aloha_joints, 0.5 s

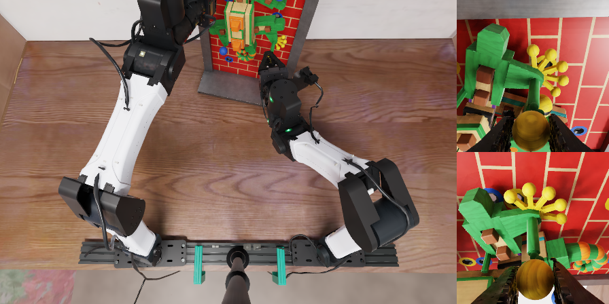R joints 27 97 54 39 21 88, 481 -81 254, 99 8 -7, -7 -9 -99, 23. L joints -20 102 110 -11 6 -89, 520 55 469, 91 -40 -5, 3 -5 100, 23. Camera 0 21 873, 34 1 -94, 0 -100 -1
[-0.351, 1.778, 1.913, -0.190, 0.102, -1.557, 0.25, 0.479, 1.693, 0.949, 0.678, 0.364, 1.527, 0.25]

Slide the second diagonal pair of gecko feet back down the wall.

[-0.328, 1.721, 1.622, 0.041, 0.128, -1.555, 0.13, 0.467, 1.849, 0.841, 0.918, 0.347, 1.532, 0.13]
